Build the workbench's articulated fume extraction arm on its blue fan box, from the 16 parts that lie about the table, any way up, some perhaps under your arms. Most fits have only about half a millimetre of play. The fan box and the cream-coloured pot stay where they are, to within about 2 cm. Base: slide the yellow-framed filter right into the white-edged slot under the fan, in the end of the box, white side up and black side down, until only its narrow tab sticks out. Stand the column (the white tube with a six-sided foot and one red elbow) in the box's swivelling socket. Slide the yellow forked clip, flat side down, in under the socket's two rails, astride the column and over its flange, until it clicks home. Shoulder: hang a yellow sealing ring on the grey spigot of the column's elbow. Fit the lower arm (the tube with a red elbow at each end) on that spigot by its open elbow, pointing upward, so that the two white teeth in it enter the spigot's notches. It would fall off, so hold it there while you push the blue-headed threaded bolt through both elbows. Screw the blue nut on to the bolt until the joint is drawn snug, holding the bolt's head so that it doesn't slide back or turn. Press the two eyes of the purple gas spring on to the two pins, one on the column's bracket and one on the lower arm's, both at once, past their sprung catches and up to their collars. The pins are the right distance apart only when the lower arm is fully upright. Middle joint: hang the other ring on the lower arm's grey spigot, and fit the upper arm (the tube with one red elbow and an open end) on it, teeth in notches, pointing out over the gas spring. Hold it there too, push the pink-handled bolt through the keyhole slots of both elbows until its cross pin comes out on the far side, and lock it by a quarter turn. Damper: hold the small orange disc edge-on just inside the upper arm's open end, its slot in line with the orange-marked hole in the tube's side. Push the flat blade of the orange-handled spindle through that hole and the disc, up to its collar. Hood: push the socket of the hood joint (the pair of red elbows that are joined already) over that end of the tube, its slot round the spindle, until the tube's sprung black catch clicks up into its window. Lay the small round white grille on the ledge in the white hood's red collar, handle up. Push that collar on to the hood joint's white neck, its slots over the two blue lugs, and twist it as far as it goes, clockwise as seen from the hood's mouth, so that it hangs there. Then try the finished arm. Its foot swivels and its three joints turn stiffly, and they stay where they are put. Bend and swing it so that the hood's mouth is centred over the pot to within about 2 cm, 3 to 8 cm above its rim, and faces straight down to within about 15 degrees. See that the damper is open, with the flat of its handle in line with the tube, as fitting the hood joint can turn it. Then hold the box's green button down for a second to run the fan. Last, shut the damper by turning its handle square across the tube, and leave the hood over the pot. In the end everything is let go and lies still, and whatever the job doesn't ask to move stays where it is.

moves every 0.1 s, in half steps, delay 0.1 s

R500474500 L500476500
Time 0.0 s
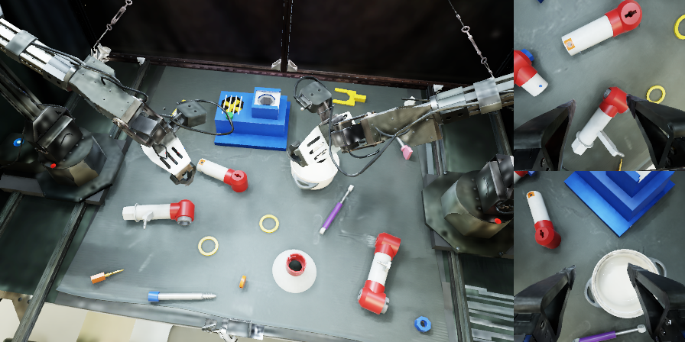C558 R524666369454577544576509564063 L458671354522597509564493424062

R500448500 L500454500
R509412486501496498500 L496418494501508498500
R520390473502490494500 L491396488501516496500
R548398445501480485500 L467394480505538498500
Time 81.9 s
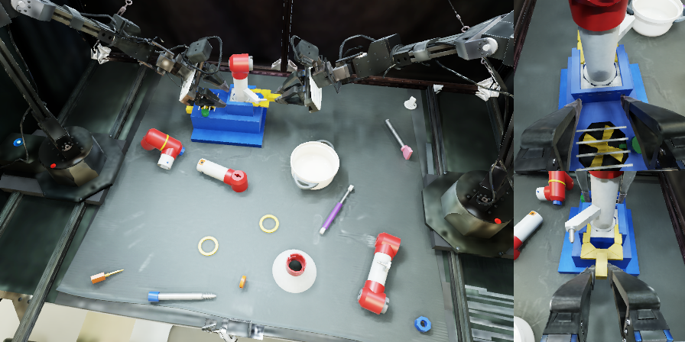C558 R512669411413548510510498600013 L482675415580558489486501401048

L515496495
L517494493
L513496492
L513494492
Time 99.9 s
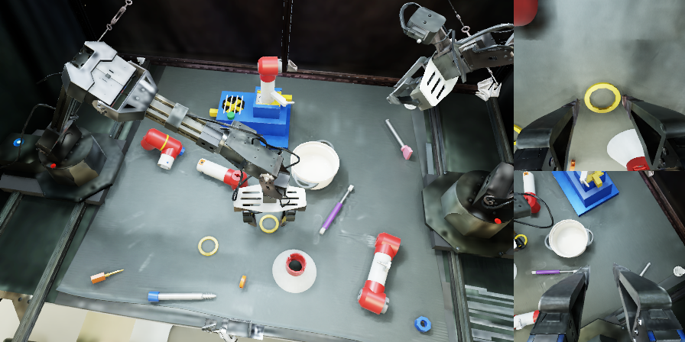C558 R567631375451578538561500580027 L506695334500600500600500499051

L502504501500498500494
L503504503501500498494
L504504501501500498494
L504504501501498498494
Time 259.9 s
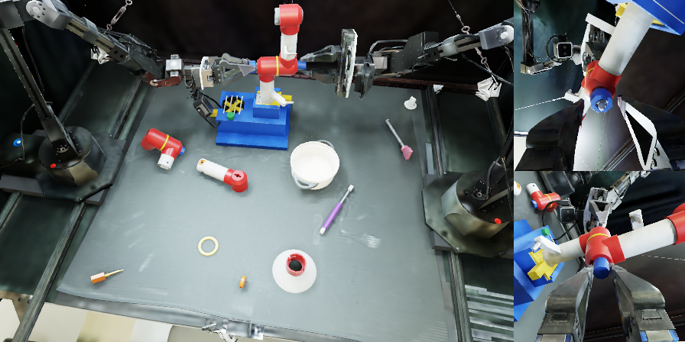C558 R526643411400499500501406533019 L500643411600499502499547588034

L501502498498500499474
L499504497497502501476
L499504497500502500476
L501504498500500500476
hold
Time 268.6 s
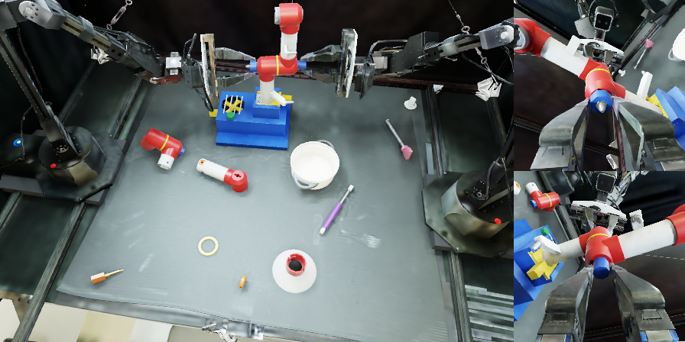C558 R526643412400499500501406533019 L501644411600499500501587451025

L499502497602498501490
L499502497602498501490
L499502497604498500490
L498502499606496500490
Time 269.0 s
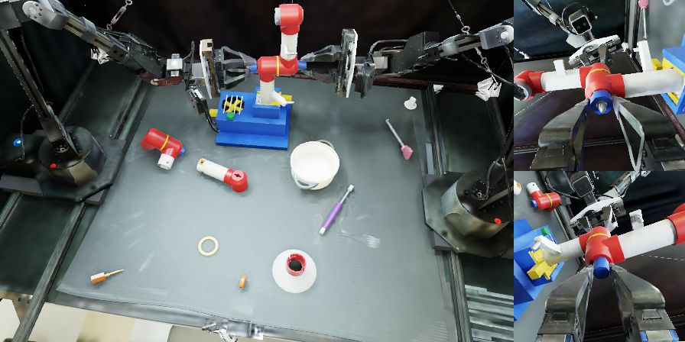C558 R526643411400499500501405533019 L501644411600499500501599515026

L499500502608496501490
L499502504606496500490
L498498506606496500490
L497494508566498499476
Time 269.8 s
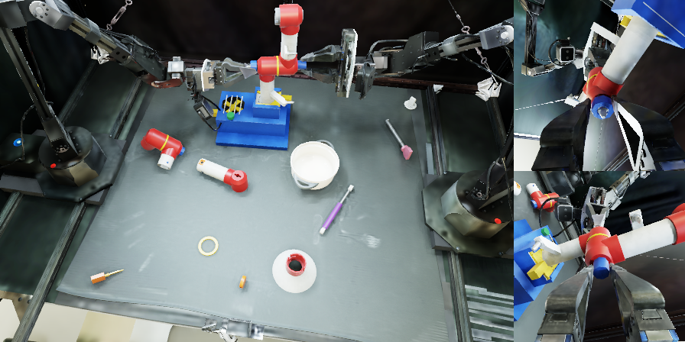C558 R526643411400499500501405533019 L501645410600500499500551586024

L498490510505496498490
L498490510
L497490508
L497492508
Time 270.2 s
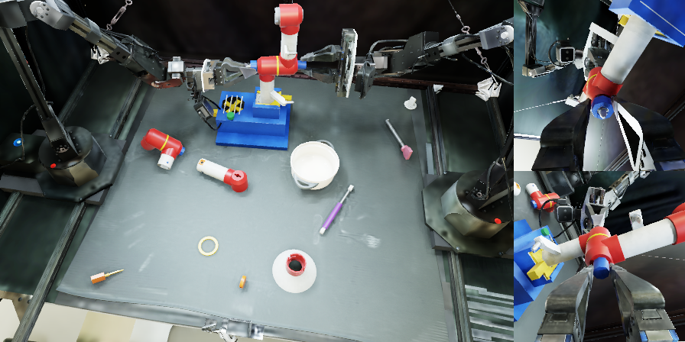C558 R526643411400499500501406533019 L501645410600500500500549587024

L499490508
L500492506
L498492506
L500492506
L499494504
L499492504
L499492504
L499494504
L499494504
L499494504
L499496504
L499494504
L499494502
L499496504
L499496504
L499496502
L499494504
L499494502501500498519
L499496502499500497519
L499496502499500497514
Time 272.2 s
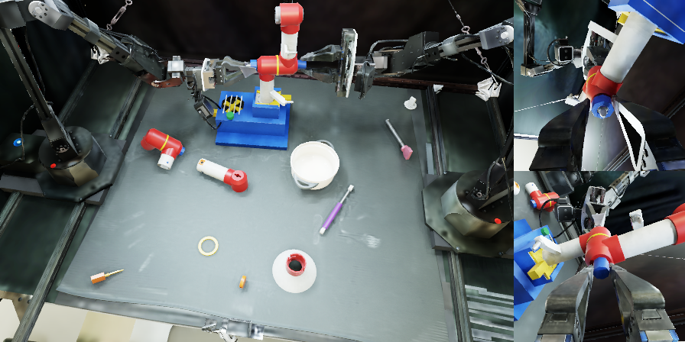C558 R526643411400499500501405533019 L501642412600497503499549587033

L506534477498508510500
L511538464498512510500
L508536471498510510500
L505526481497506508500
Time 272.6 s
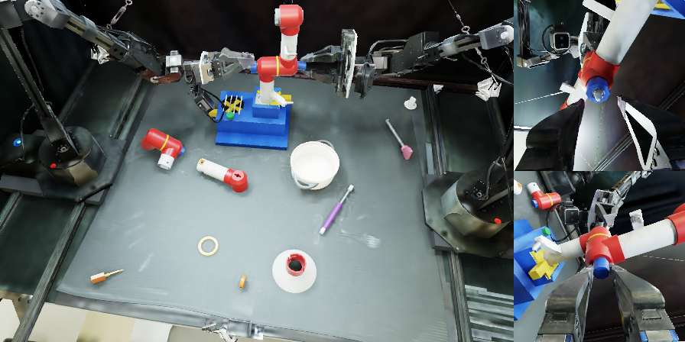C558 R526643411400500500500405532019 L501642412600496502500548588041

L501516492
L499510496
L499506497
hold
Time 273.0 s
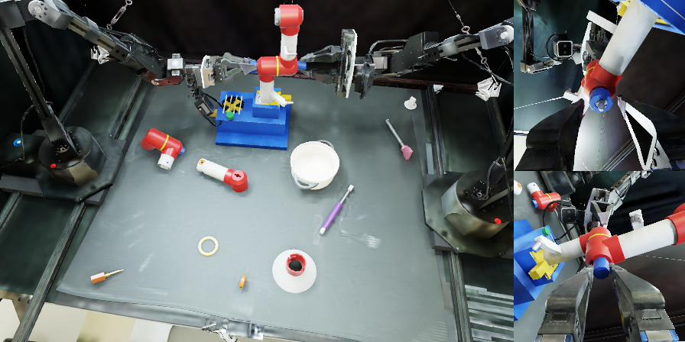C558 R526643411400500500500405533019 L501643411600498501500549587041

hold
hold
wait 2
R500500500500500500515 L500502500479500499500
R500500500500500500515 L500500500460500500500
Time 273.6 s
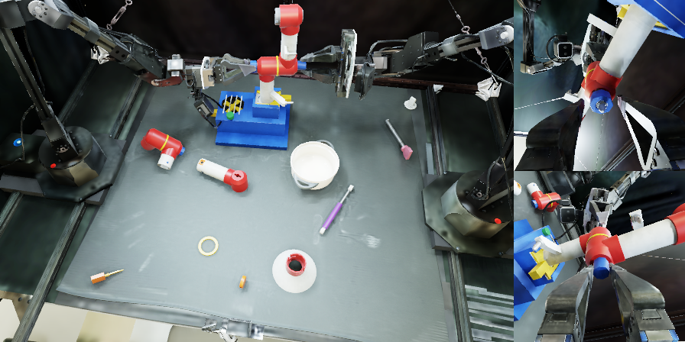C558 R526643411400499500501406533019 L501644411600499501500551586041

R500500500502500501512 L500498500449500499500
L498496499447500500500
R516502502 L498494499448500498500
R533502502 L498492499448500498500
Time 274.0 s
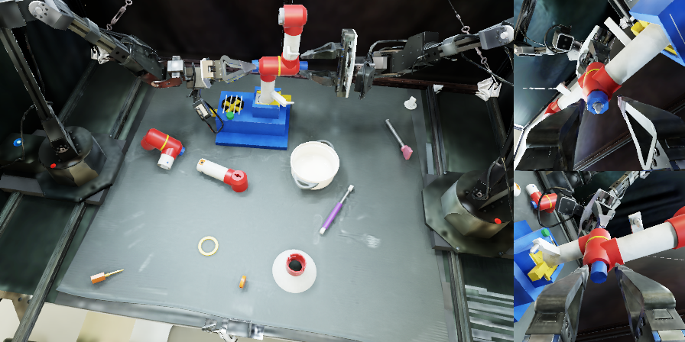C558 R526643411400499500501406533032 L501645411600500501499576565041

R552504502 L500488500448500498500
R566500505 L498486499448500498500
R541508475507490492500 L498488499448500498500
R513518447514480486500 L498490499448500498500
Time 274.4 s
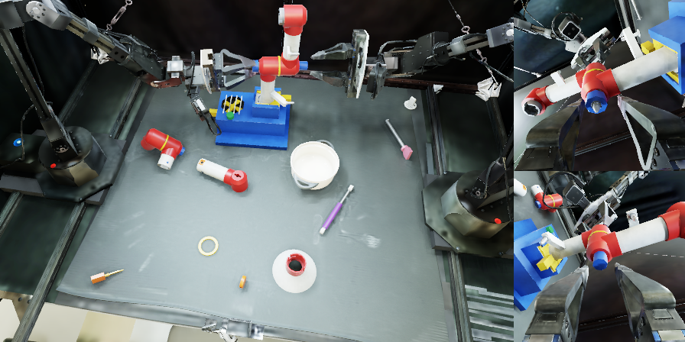C558 R533644411400499499500406533032 L501645411600501501499594534041

R485530418518468481500 L498490499448500498500
R474534408520464480500 L499490497448500498500
R474542390525456477500 L501490498467500497500
R477548381530450475500 L500490500488500498500
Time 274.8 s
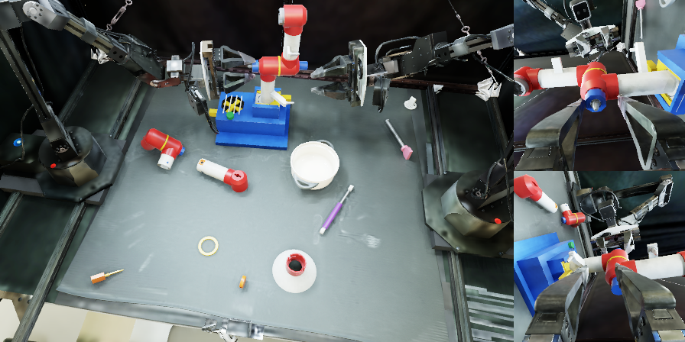C558 R531648398402511481485403522032 L501645411600501501499600501041

R488552374533446474500 L498490499
R494556375537444475500 L500488500
R508556379540442478500 L497490501
R516558385540440478500 L497490501
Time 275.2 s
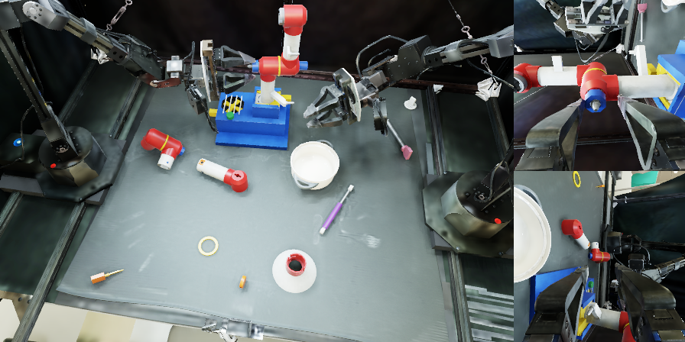C558 R528657376417531455468405494032 L501645411600501501499600498041

R527556397541440481500 L499492502
R532554407542440483500 L500494500
R536550424542444485500
R537546435540446489500
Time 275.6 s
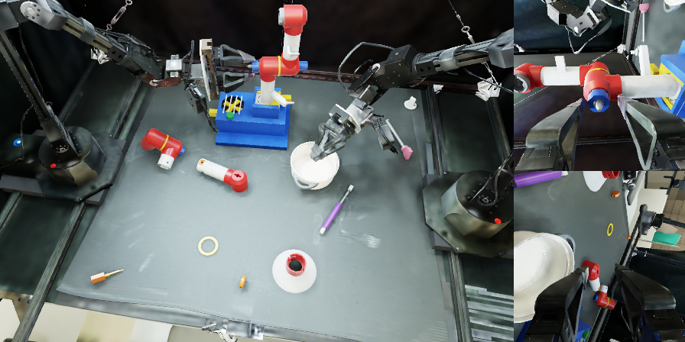C558 R531666357441553438466415460032 L501644411600500501500600498041

R536540449537450492500
R537536458534452493500
R536532466534456495500
R533530474531458496500
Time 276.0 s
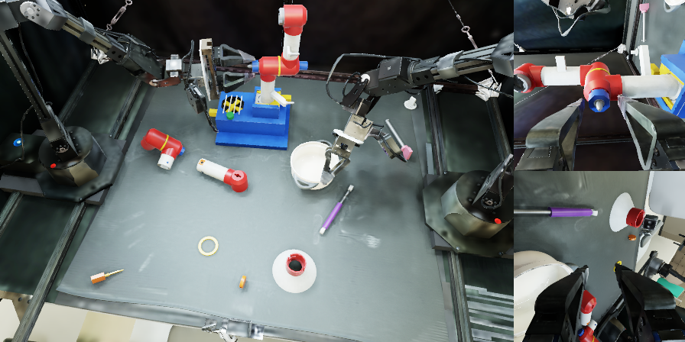C558 R537672348464568437479428434032 L501644411600500501500600498041

R531528479530458498500
R532528482530456498500
R529524485530456498500
R530524488530454498500
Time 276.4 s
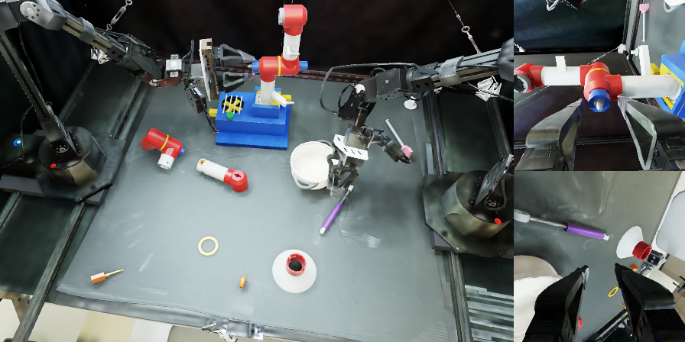C558 R542677343480580443496441419032 L501644411600500501500600498041

R526522492533452502500
R523520496533450503500
R521516501535448504500
R520514503535446504500
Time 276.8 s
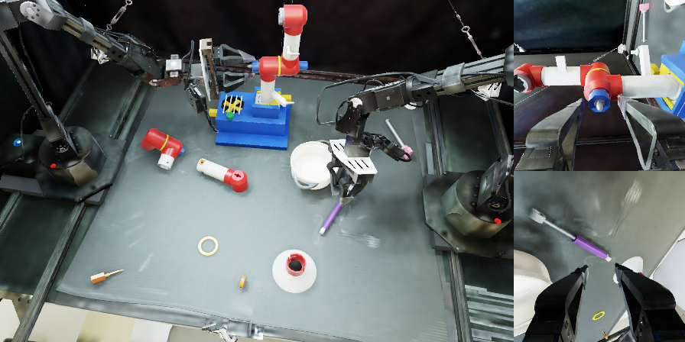C558 R546680341495589455521457412032 L501644411600500501500600498041

R514512507536444507500
R509510510538442507500
R504506512538442507500
R500502513535442509500
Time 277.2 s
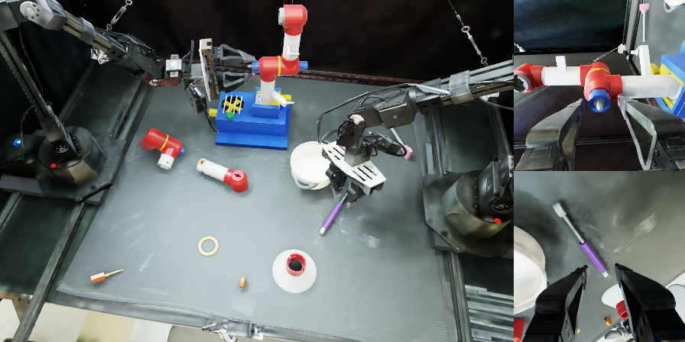C558 R548682341504597474550476417032 L501644411600500501500600498041

R495500513531448507500
R493498514527454508500
R491496512523462508500
R490496511519468507500
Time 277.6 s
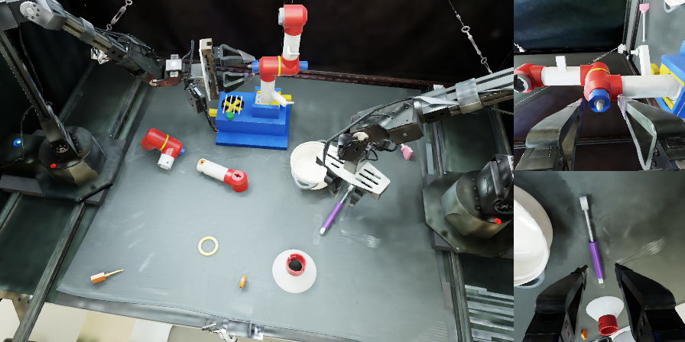C558 R548682342505600492573491432032 L501644411600500501500600498041

R495498509513478505500
R497500508508488503500
R497500508504494501500
R500502506
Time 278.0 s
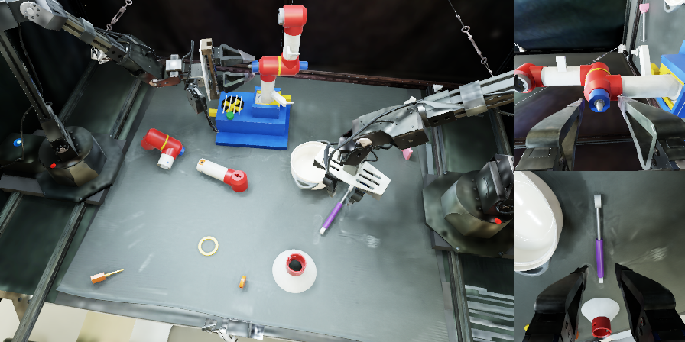C558 R547681342503600498579497439032 L501644411600500501500600498041

R501502504504494499500
R498502506504494501500
hold
hold
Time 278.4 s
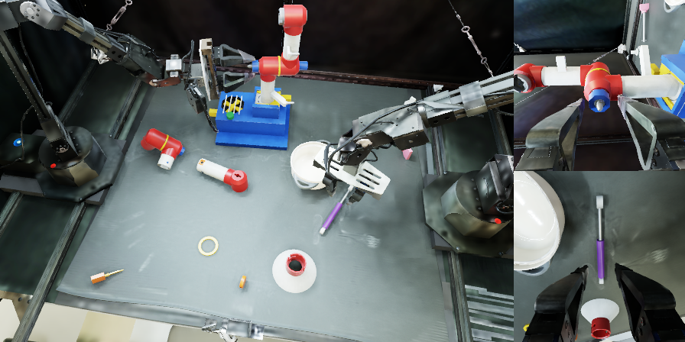C558 R547681343502600499580498440032 L501644411600500501500600498041

hold
hold
R502520501
R503538499
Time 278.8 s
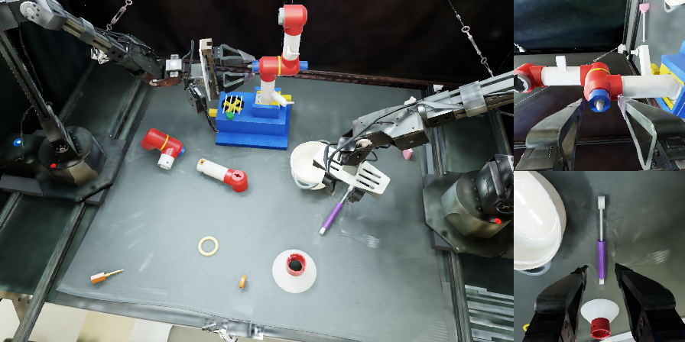C558 R547682343502600500580498441032 L501644411600500501500600498041

R503532499
R503530499
R503532499
R503526499
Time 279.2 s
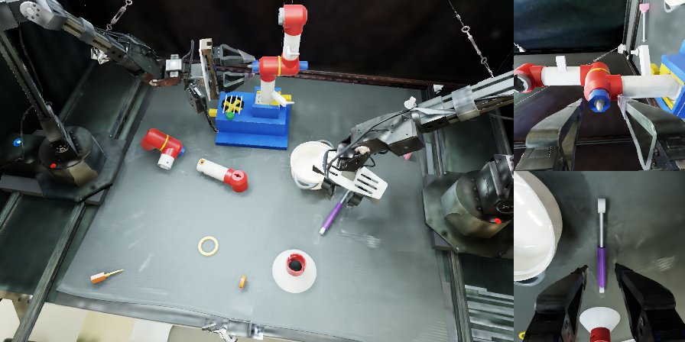C558 R547687343502600500580498441032 L501644411600500501500600498041

R502522501
R503520499
R503522499
R503516499
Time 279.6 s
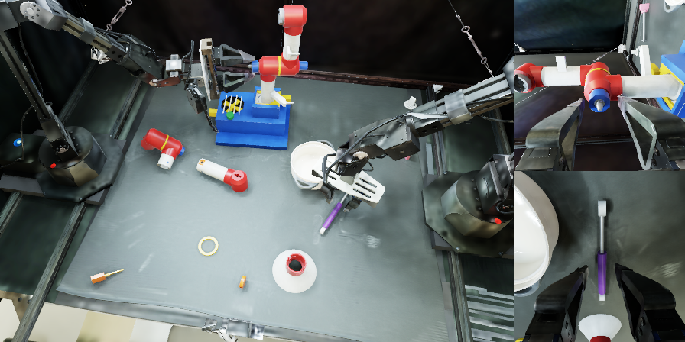C558 R547691343502600500580499441032 L501644411600500501500600498041

R503516499
R503518499
R501516498
R503514499
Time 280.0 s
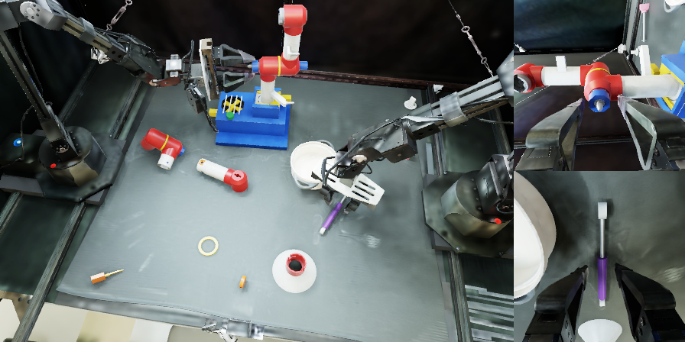C558 R547693343502600500581499441032 L501644411600500501500600498041

R503510499
R504508499
R503504499
hold
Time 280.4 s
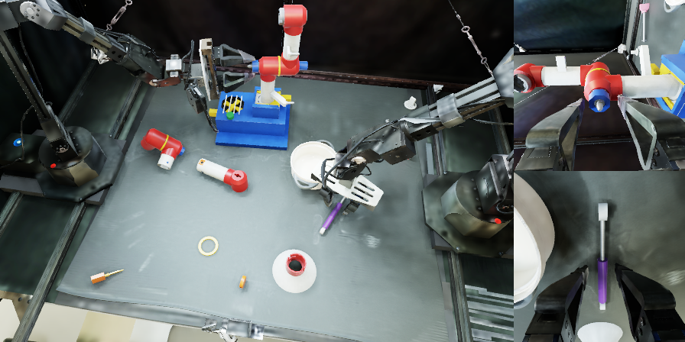C558 R547694343502600500581498441032 L501644411600500501500600498041

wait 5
R500500500500500500467
R498500499499500502467
R498500499499500502482
R500500500500500500489
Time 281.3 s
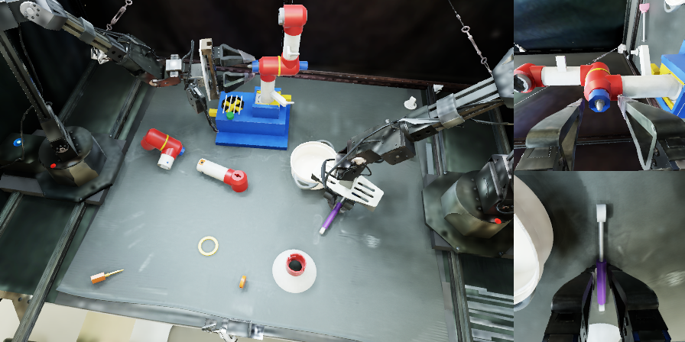C558 R547695343502600500581498441011 L501644411600500501500600498041

R500500500500500500489
R500500500500500500489
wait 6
R500480500 L500500500500500500460
R500462500 L500500500500500500460
R500434513507494498490 L500502500500500500474
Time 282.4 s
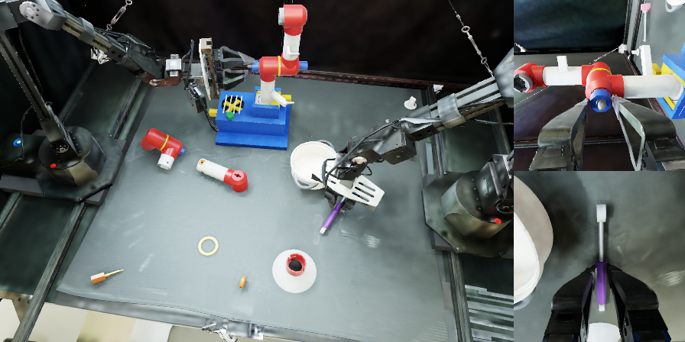C558 R548693343502600500581498441011 L501644411600499501501600498026

R495412526512488496490 L500504500500500500476
R494408553524476492490 L500502500500500500476
R494414576535468487490 L500502500500500500476
R495412590542470485490
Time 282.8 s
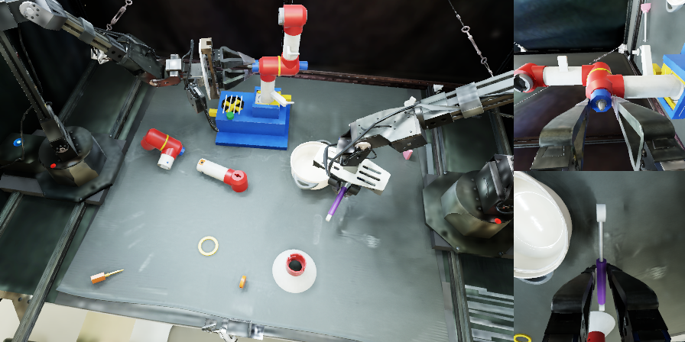C558 R549681349507599510586499449011 L501644411600499501501600498025

R496408594544474484490
R496398599549478484490
R497392601551482482490
R497388607557486483490
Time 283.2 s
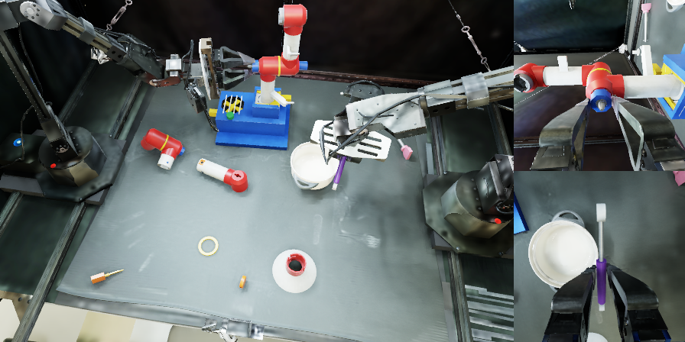C558 R549666365515592537593499464011 L501644411600499501501600498025

R498388610562490482490
R491400612570492483490
R483414611574494482490
R464440600576488485490
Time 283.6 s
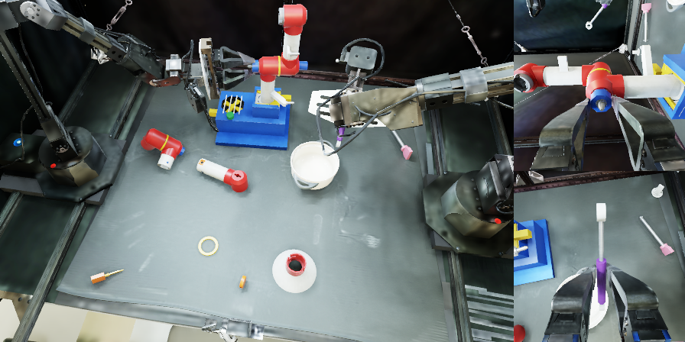C558 R550650384522569569595500470011 L501644411600499501501600498025

R448460592577480487490
R429478572572470490490
R420490556565462490490
R416498533552462491490
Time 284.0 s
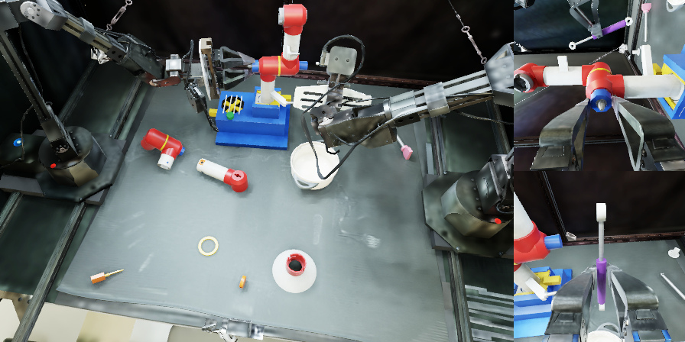C558 R539645400513527596599503486011 L501644411600499501501600498025

R417502519541466492490
R431498507523478496490
R446494502511490500490
R466488500505496504490
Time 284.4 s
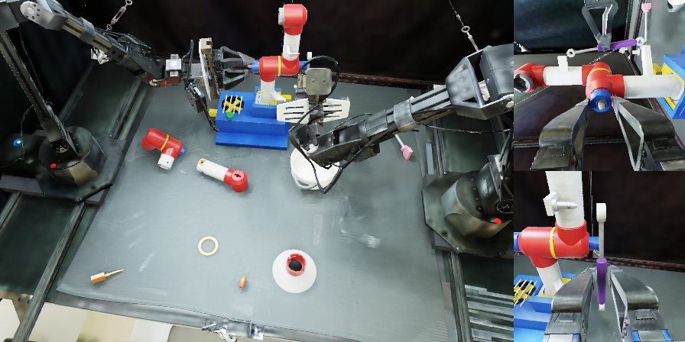C558 R528647403500511599600499501011 L501644411600499501501600498025

R481484499
R491486501
R493484502
R493486502
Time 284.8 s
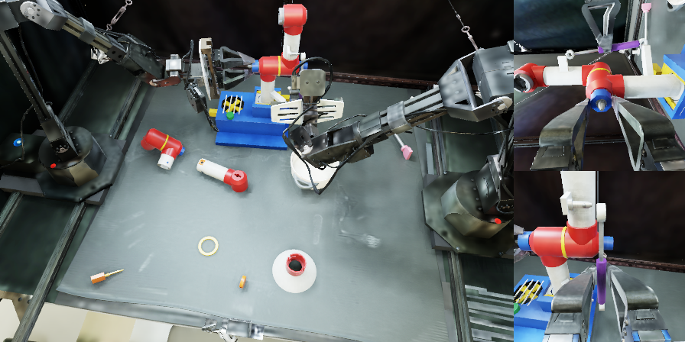C558 R526647402499510599600499501011 L501644411600499501501600498025

R494486500
R496488501
R497492501
R500494500
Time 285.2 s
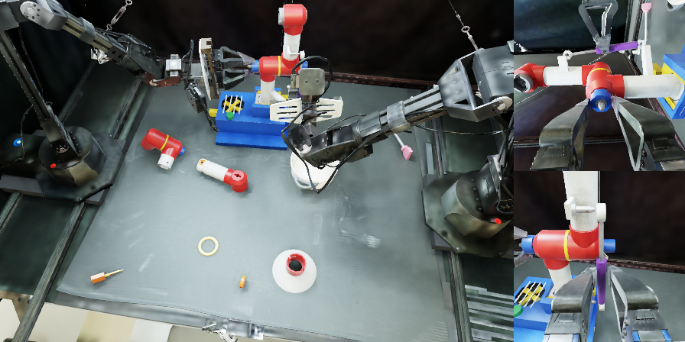C558 R526646403499509600600500501011 L501644411600499501501600498025

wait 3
R499498502501500503490
R497498503501500504490
R497500503
hold
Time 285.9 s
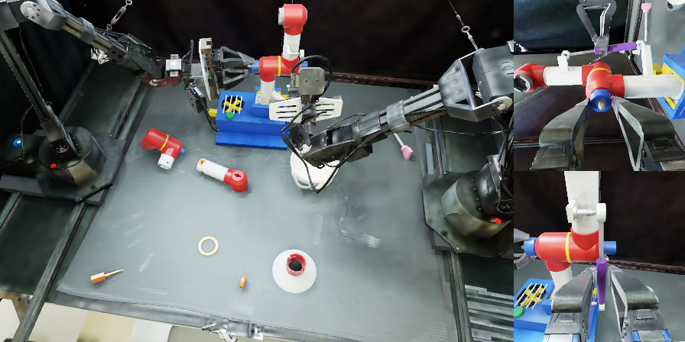C558 R525645403498509600600501502011 L501644411600499501501600499025

hold
hold
R501502503
R501502504
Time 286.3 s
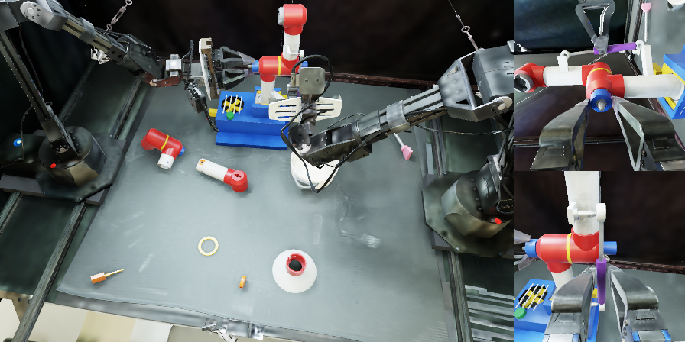C558 R525645403498509600600502502011 L501644411600499501501600499025

R501504504
hold
hold
hold
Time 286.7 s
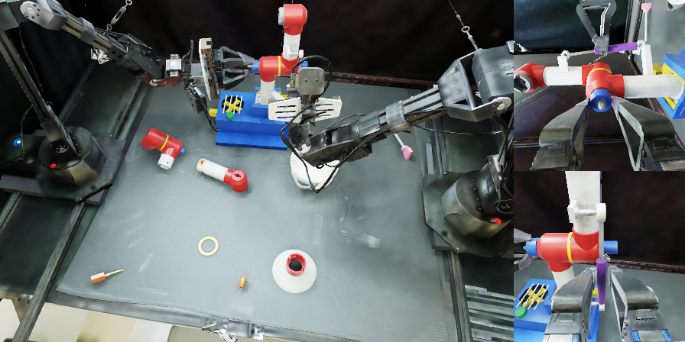C558 R525645403498509600600502502011 L501644411600499501501600499025

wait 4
R503498499500502500490
hold
R504498501
hold
